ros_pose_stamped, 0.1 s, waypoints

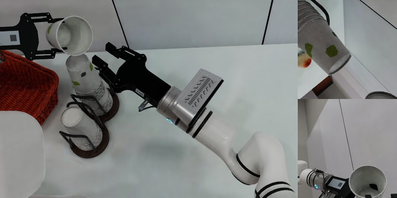R 368 -13 308, 53 81 25, 85 -50 -16, 32. L 420 91 311, 30 -89 -35, 75 0 66, 50. Camera 5 -195 806, 47 16 -87, 7 -99 -15
right_pose: {position: {x: 0.3679, y: -0.0128, z: 0.3083}, orientation: {x: -0.560, y: -0.245, z: -0.662, w: 0.435}}
right_gripper: {position: 0.0323}
left_pose: {position: {x: 0.4198, y: 0.0906, z: 0.3114}, orientation: {x: 0.697, y: 0.436, z: -0.128, w: 0.555}}
left_gripper: {position: 0.0498}

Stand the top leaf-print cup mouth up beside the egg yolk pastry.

right_pose: {position: {x: 0.3786, y: -0.0141, z: 0.3270}, orientation: {x: -0.563, y: -0.249, z: -0.659, w: 0.432}}
right_gripper: {position: 0.0334}
left_pose: {position: {x: 0.4208, y: 0.0908, z: 0.3124}, orientation: {x: 0.695, y: 0.438, z: -0.130, w: 0.556}}
left_gripper: {position: 0.0066}
